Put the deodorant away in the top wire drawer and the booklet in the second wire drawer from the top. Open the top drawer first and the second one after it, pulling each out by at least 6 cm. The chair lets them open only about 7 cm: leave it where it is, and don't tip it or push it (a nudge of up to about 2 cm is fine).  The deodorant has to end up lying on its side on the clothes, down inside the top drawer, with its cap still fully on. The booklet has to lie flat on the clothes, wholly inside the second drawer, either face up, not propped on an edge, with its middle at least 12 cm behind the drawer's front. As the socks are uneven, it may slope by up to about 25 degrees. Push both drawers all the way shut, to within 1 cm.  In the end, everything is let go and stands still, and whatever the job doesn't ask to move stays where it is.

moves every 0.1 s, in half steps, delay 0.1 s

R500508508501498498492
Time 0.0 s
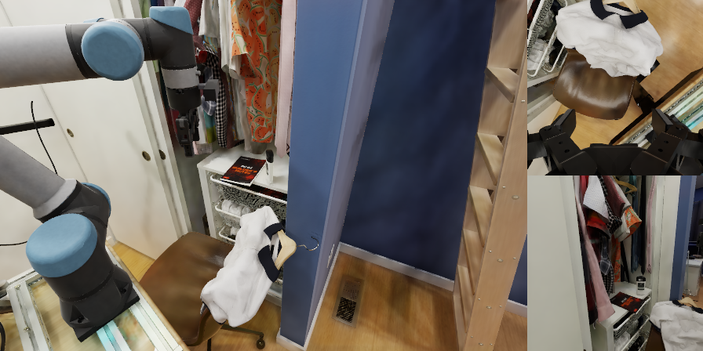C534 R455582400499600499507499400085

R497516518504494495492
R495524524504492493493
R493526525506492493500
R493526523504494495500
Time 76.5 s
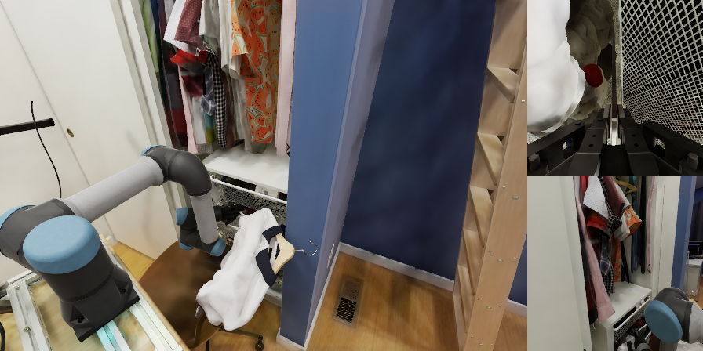C534 R475713485590525537518404521007

R516504496
R516506496498504499493
R513506498498504499493
R513506498
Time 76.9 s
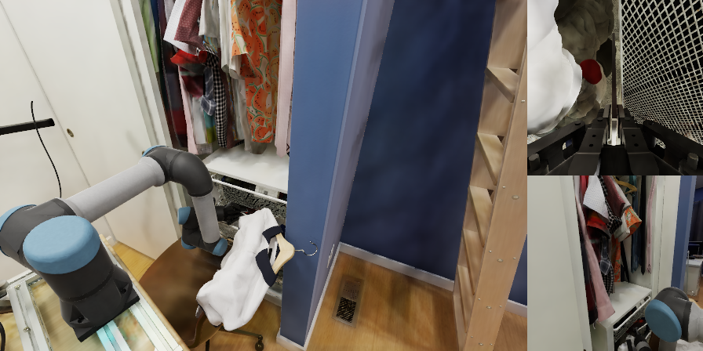C534 R478714485591525534518404521007

R509504498498504499493
R509504498
R508504500
R506506500500502500493
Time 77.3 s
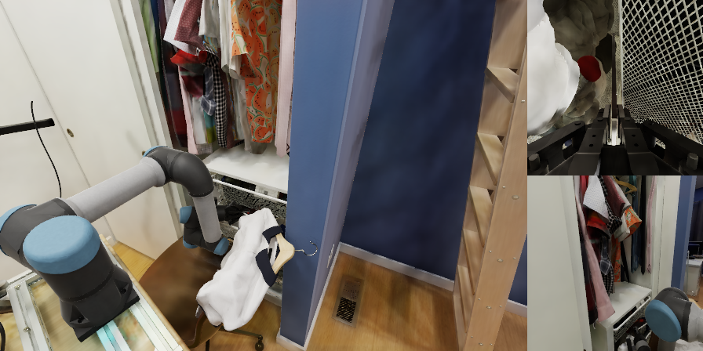C534 R480714485592525532518404521007

R506506500
R506506500498504499493
R504506499
R504506499
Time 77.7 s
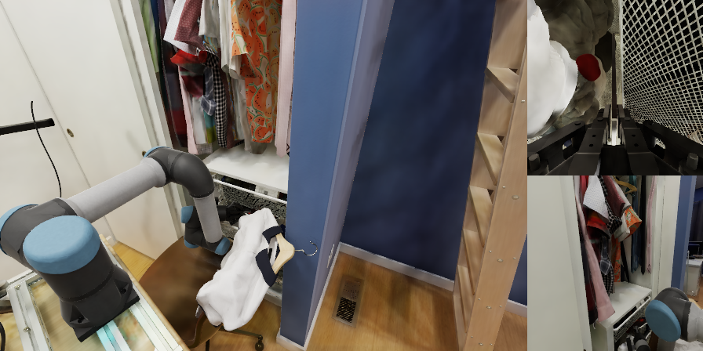C534 R481714485592524530519404521007

R502506499
R504504501500502500493
R504504499
R504504499
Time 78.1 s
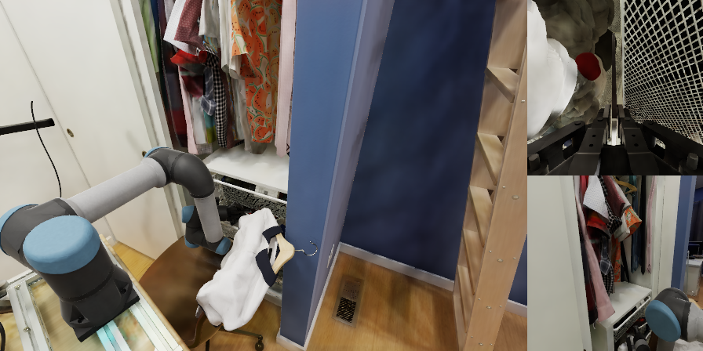C534 R482714485592524529519404521007

R504506499498502499493
R504506499
R504506499
R502506501
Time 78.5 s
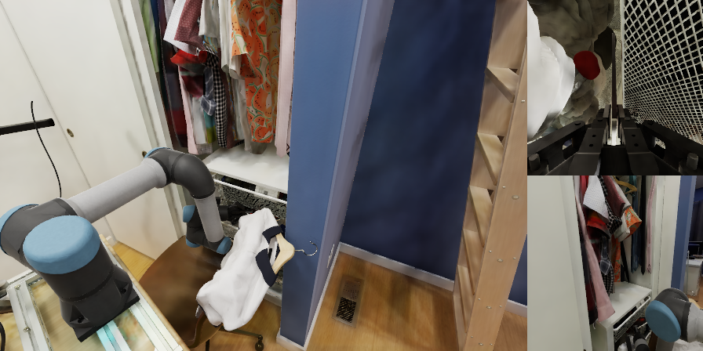C534 R483715485593524528519404521007

R502504501
hold
hold
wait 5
R500502500500502500514
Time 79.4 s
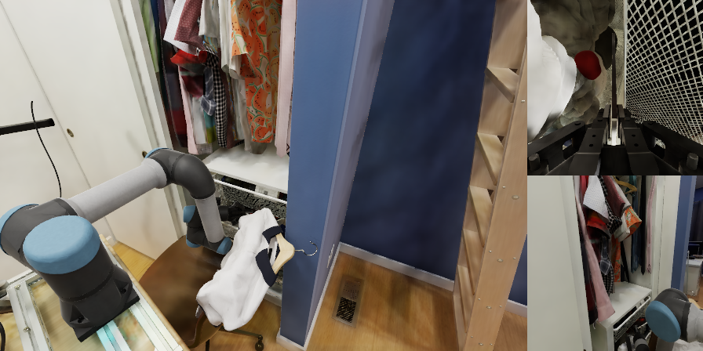C534 R483715485593524528519404522007

R500500500500502500513
R500500500500502500513
hold
hold
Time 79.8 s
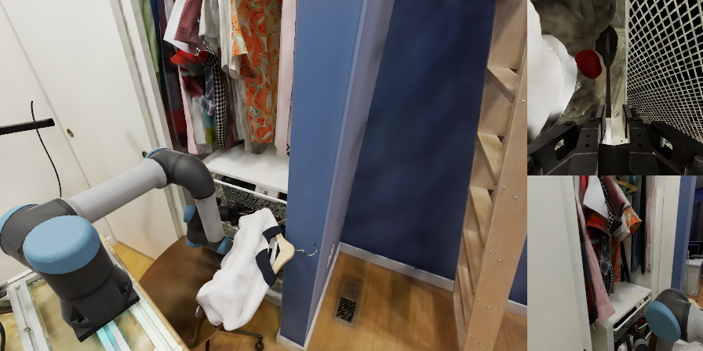C534 R483715484593524527519404522021

hold
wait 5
R488496497
R477494493
R477492493
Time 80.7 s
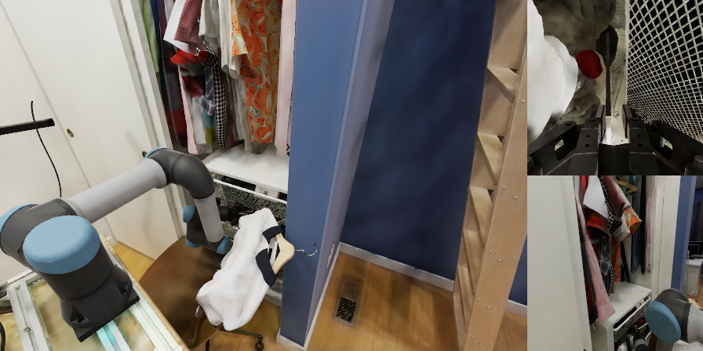C534 R482715484593524527519404522021

R476492495
R474490495
R475490493
R476490491
